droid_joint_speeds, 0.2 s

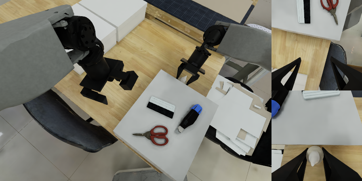R joints -55 -32 82 66 -10 23 81, 539 -83 65, -48 39 -79, 65 76 -1, 39. L joints 43 58 -62 -106 -7 12 78, 471 200 169, -15 -26 -95, -87 48 0, 88. Camera 277 169 578, 42 -10 -90, -8 -99 8

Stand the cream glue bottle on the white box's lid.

[-0.06, -0.06, -0.03, 0.10, -0.06, -0.09, 0.04, 1.00, 0.00, 0.00, 0.00, 0.00, 0.00, 0.00, 0.00, 0.02]
